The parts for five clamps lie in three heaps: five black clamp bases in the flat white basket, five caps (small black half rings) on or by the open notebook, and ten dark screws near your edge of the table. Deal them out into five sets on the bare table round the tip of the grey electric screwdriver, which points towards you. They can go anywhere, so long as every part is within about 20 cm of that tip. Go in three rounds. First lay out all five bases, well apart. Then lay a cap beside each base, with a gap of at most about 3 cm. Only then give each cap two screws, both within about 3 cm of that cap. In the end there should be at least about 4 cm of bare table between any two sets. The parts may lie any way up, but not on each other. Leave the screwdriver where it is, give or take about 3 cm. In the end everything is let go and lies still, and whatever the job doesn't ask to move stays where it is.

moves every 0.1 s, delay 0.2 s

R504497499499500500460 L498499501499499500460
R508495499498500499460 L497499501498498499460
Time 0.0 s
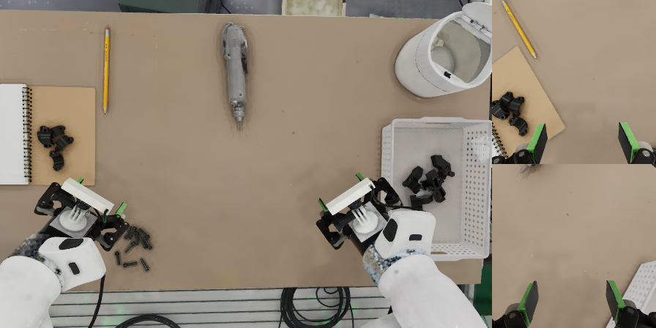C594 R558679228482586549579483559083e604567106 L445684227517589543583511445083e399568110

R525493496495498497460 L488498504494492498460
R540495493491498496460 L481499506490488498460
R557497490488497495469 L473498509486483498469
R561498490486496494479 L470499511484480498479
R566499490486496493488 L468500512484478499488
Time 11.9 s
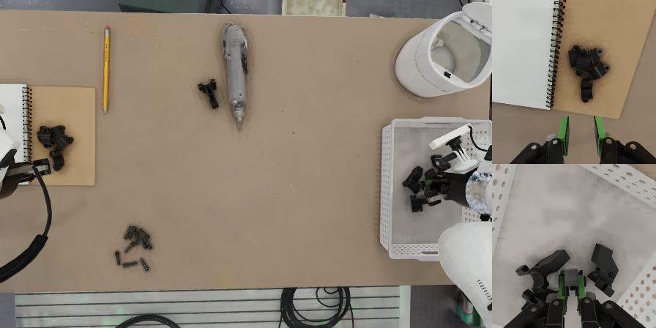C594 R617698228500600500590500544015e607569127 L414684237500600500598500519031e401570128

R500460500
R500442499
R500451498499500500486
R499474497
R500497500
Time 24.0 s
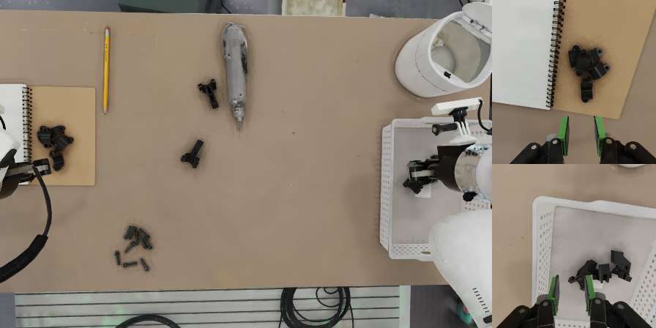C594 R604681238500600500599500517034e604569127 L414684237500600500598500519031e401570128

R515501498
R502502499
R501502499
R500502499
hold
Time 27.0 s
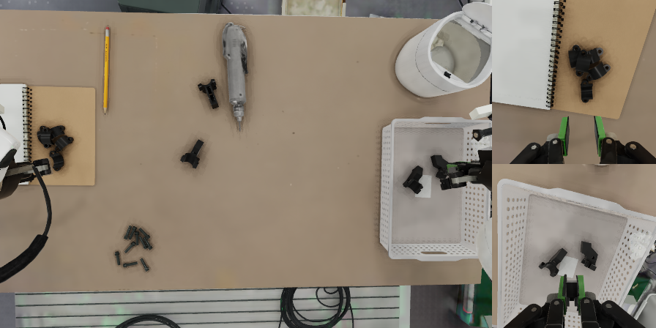C594 R615675237500600500597500524014e606568124 L414684237500600500598500519031e401570128

hold
hold
hold
hold
hold
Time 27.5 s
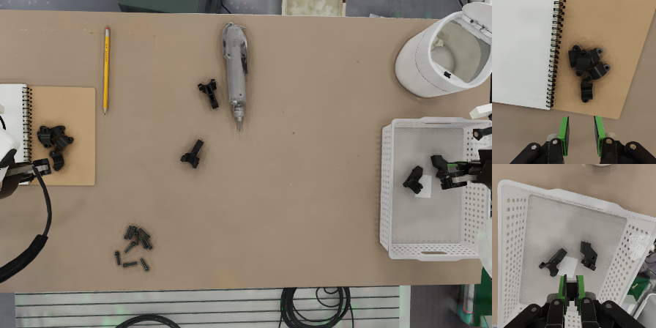C594 R615674237500600500597500524014e605568124 L414684237500600500598500519031e401570128

R496500500500501500490
R493500499
R475500497500505500490
R460500494500509500490
R442499491500510500490
R438499490500512500490
R436500490500513501490
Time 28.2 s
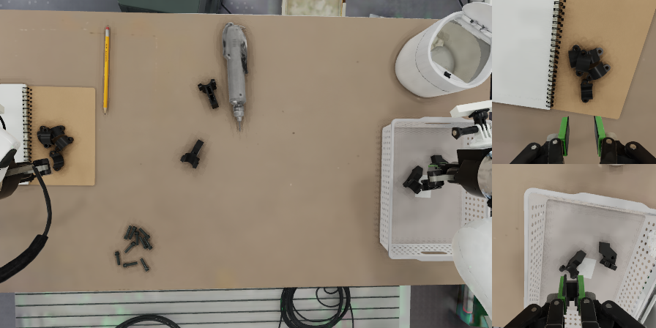C594 R602675236500600499599500515014e604568124 L414684237500600500598500519031e401570128

R436500490501513500490
R437500490501513500490
R437500491500512500490
R437500492500512500490
R436500493500513500490
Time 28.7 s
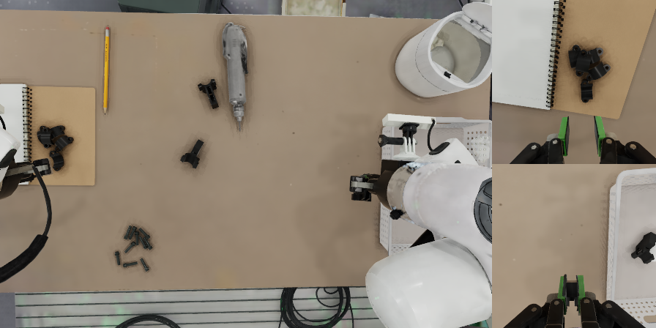C594 R568674231500600500600500491014e599568122 L414684237500600500598500519031e401570128

R436504492500513500490
R437508492500513500490
R439521494500512500490
R438531494500512500490
R451536495500510500490
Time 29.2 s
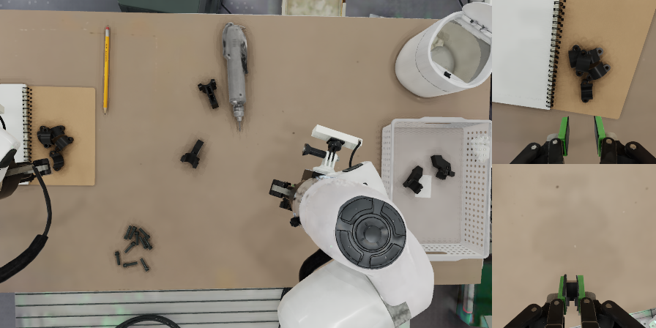C594 R534677226500600500595500468014e593571130 L414684237500600500598500519031e401570128

R464534498501507500490
R484524501501504500490
R493519500
R500509501
R500505501
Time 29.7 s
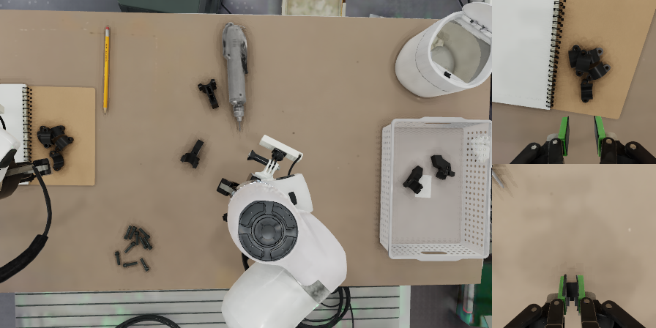C594 R515693224500600500590500456014e586576142 L414684237500600500598500519031e401570128

R499501500500500500514
R499501500500500500512
R500500500500500500512
R500500500500500500506
hold
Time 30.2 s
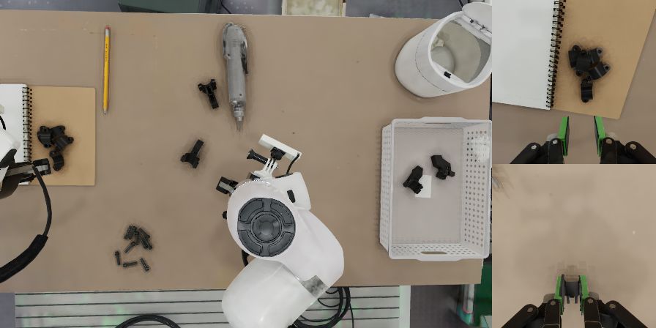C594 R515695224500600500590500456024e585577143 L414684237500600500598500519031e401570128

hold
R501492500
R502484500
R517467500
R530458500
R552471502500501501500
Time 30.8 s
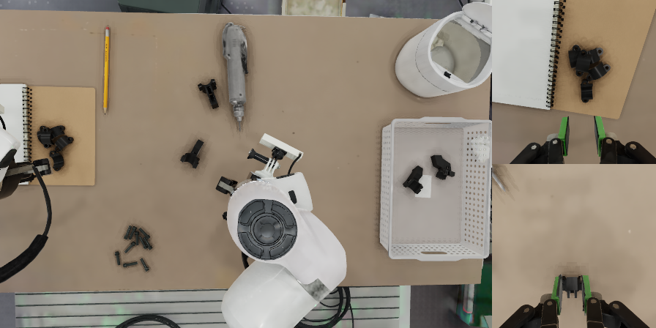C594 R516691224500600500590500456026e586576141 L414684237500600500598500519031e401570128

R562490502
R569505503500501501500
R567501505500502501500
R567499503
R568500503
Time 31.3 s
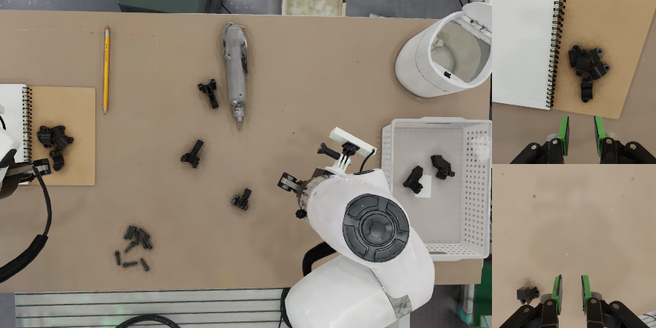C594 R545681226500600500588500453026e595570128 L414684237500600500598500519031e401570128

R568501504500501501500
R567501504
R566501504501501501500
R567501504
R560500503500501500500
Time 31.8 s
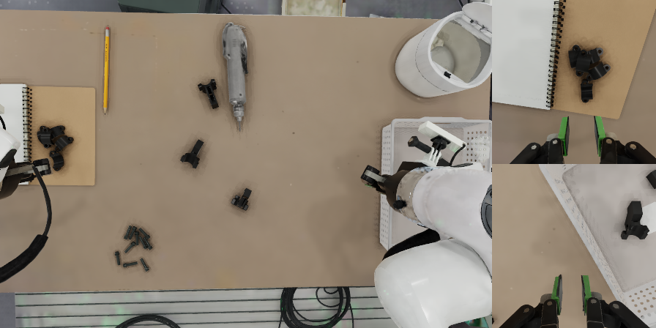C594 R582681229500600499587500451026e601568121 L414684237500600500598500519031e401570128

R553500504
R531501503
R516501502
R502502500
hold
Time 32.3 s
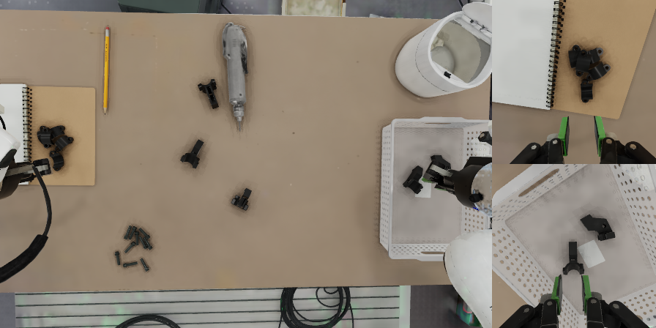C594 R608681231500600499586500450026e605568121 L414684237500600500598500519031e401570128

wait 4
R502511503501501500500
R504520505
R503533504
R500536502
R499531500
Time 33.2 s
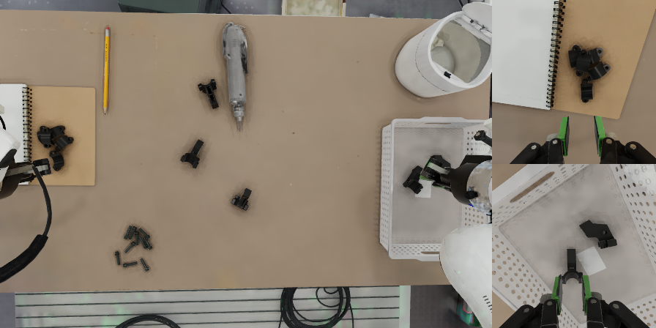C594 R609687232500600500586500449026e605568125 L414684237500600500598500519031e401570128

R499525501
R499513501
R499507500
R499501500500500500473
R499500500500500500473
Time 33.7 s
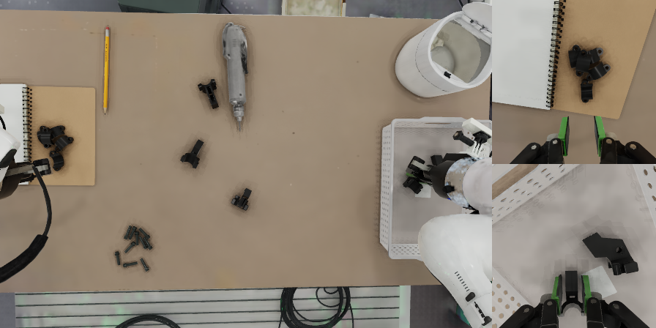C594 R609700232500600500586500449026e605570132 L414684237500600500598500519031e401570128

R499500500500501500476
R500500500500501500485
R500492500500500500485
R500483500500500500485
R500459499
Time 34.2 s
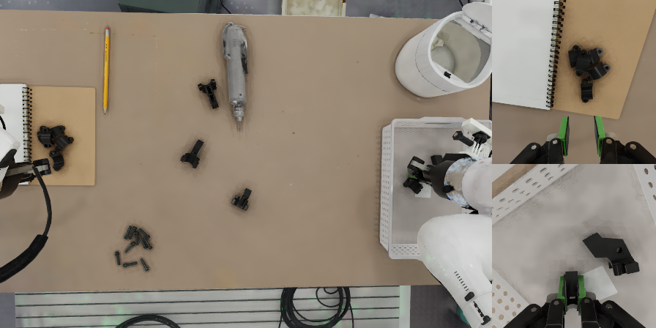C594 R609700232500600500586500449015e605570132 L414684237500600500598500519031e401570128

R500443498
R500452498
R500473498
R500496500
hold
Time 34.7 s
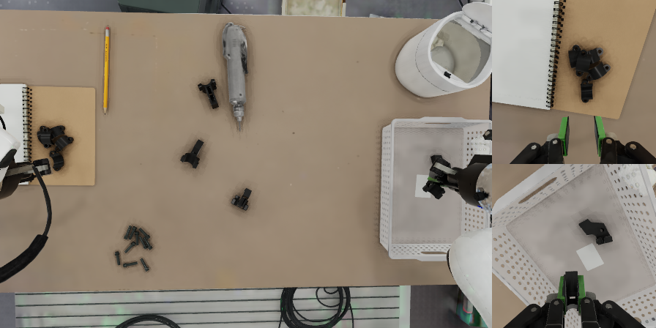C594 R609680232500600500586500449015e605568121 L414684237500600500598500519031e401570128

hold
hold
R496499500
R493499502
R475499505
R461500508
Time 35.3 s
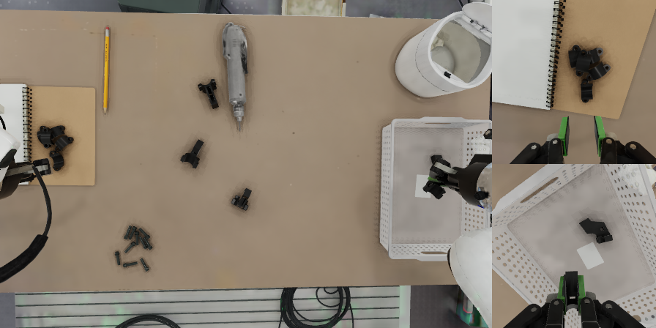C594 R608680232500600500586500449015e604568122 L414684237500600500598500519031e401570128

R443500511
R439500513
R436504513
R436508513
R439521513
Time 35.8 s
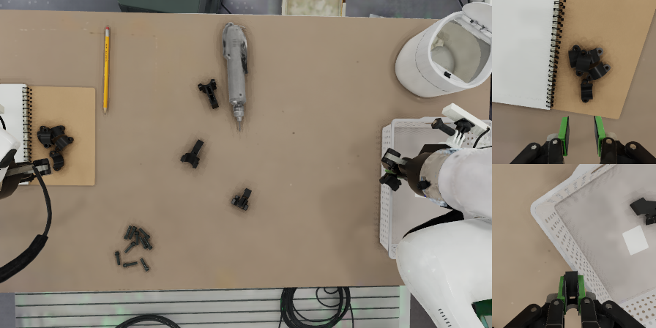C594 R583680237500600500586500449015e601569127 L414684237500600500598500519031e401570128

R440530515
R453537512
R465534510
R485524505
R493518503
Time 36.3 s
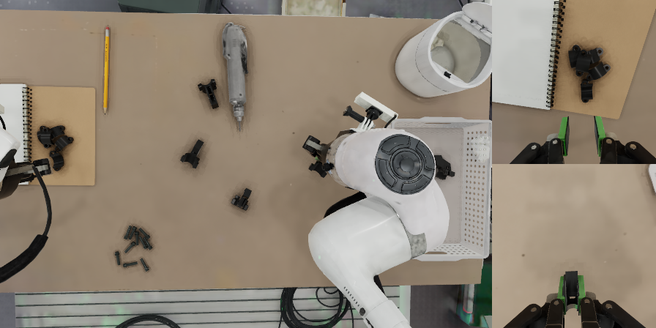C594 R553694242500600500586500449015e594575143 L414684237500600500598500519031e401570128

R500509501
R500505501
R500501500500500501514
R500501500500500501512
R500501500500500501512
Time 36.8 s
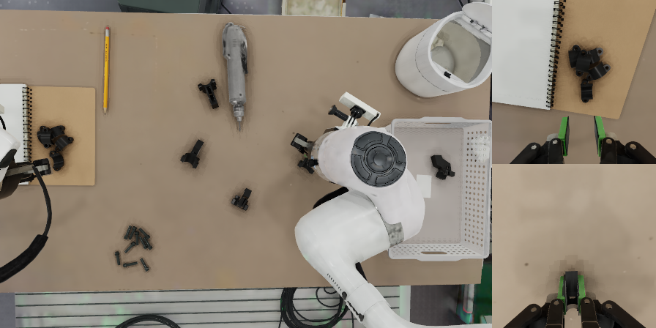C594 R550700243500600500586500449015e592578148 L414684237500600500598500519031e401570128

R500501500500500500506
hold
hold
R500492500
R500484500
R509462498500499500509
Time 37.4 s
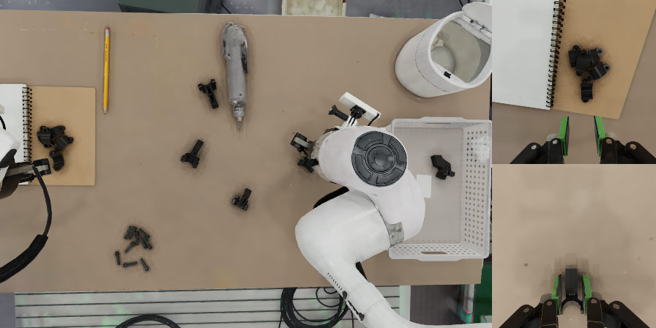C594 R550700244500600500586500449027e593577147 L414684237500600500598500519031e401570128

R518448495500498500509
R541457492499497500507
R555477489499495500500
R566498489500495501500
R566499488500494501500
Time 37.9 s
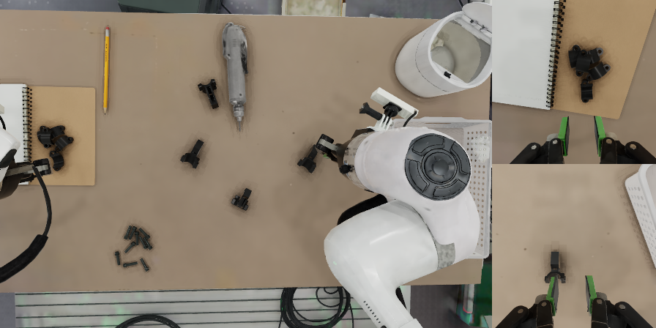C594 R562682242501600500588499452036e597572136 L414684237500600500598500519031e401570128

R567499487500494501500
R567500489500494501500
R567501489500494500500
R566501488500494500500
R559500489501495500500
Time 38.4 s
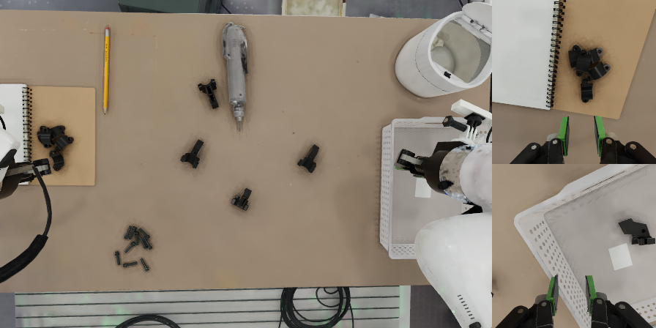C594 R595681237500600499592500461036e603569127 L414684237500600500598500519031e401570128

R553500490501495500500
R531500494500496500500
R516500497
R502501500
hold
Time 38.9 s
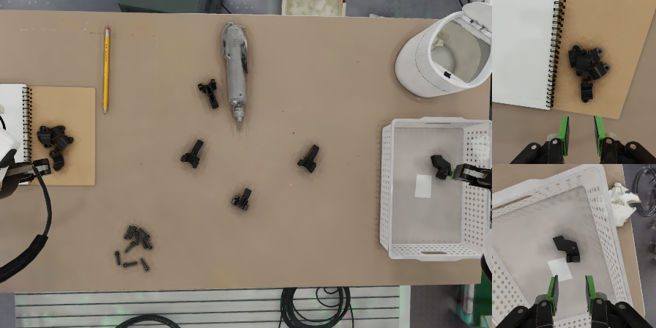C594 R624681232500600500595500469036e607568123 L414684237500600500598500519031e401570128

hold
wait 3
R500509501500500500508
R500516502500500500508
R500527502
R500530501501500500493
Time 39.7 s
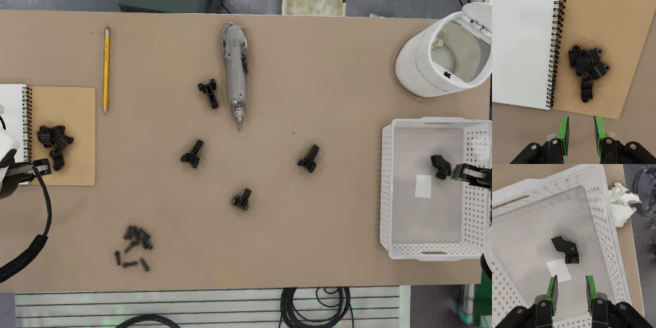C594 R624683232500600499595500469041e607568125 L414684237500600500598500519031e401570128

R499526500501500500493
R499520501501500500495
R499510501
R499506501
R499502500500500501462
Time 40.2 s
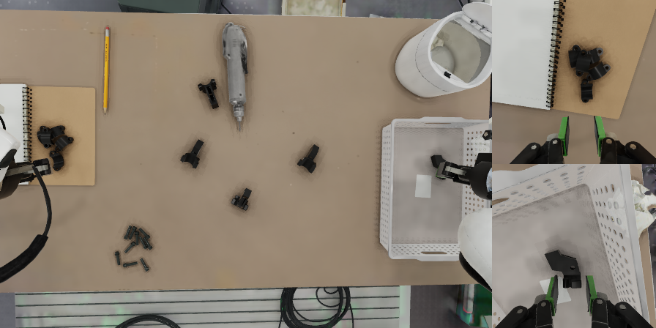C594 R624696232500600500595500469037e608570131 L414684237500600500598500519031e401570128

R499501500500500501462
R500501500500500500464
R500500500500500500474
R500493500500500500478
R500485500500500500478
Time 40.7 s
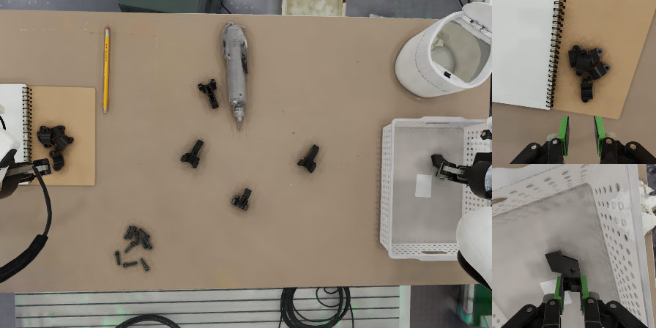C594 R624697232500600500595500470022e608570131 L414684237500600500598500519031e401570128

R500460499500500500478
R500442498
R500450498
R500473498
R500496500
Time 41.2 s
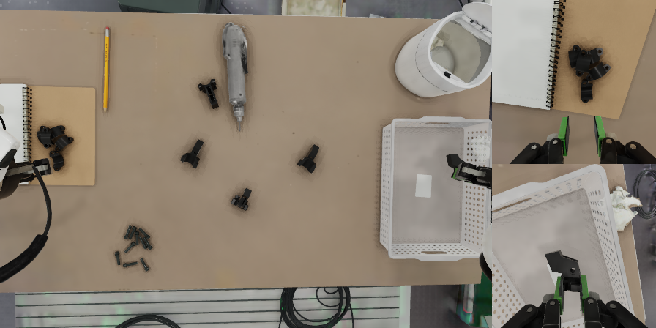C594 R624680233499600501595501470021e607568124 L414684237500600500598500519031e401570128

R500498501
R499498500
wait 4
R496499501
R492499503
R473499509
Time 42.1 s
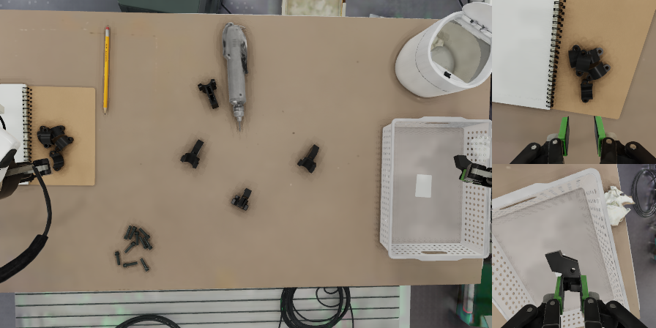C594 R624676232500600500595500470021e607568122 L414684237500600500598500519031e401570128

R457500515
R441501521
R438501523
R436500524
R435500524
